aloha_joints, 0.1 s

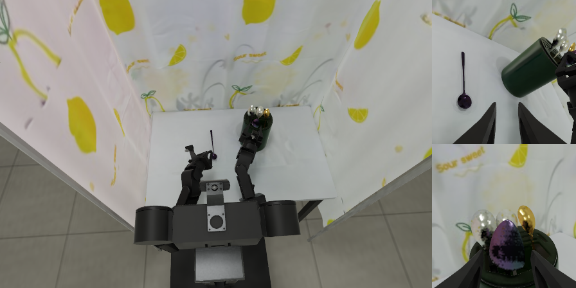R joints -11 -3 14 -106 9 -36 23, 497 -208 234, 92 -37 8, -36 -92 -16, 50. L joints 4 -1 -31 127 24 37 -53, 384 21 199, 82 -46 -35, -18 -77 61, 23. Camera -198 -1 1287, 50 -1 -87, -5 -100 -2
[0.072, -0.011, -0.538, 2.222, 0.425, 0.641, -0.921, 0.23, -0.195, -0.055, 0.246, -1.843, 0.158, -0.626, 0.394, 0.50]

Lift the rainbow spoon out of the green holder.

[0.072, -0.011, -0.538, 2.222, 0.425, 0.641, -0.921, 0.24, -0.233, -0.015, 0.261, -1.799, 0.139, -0.641, 0.392, 0.51]
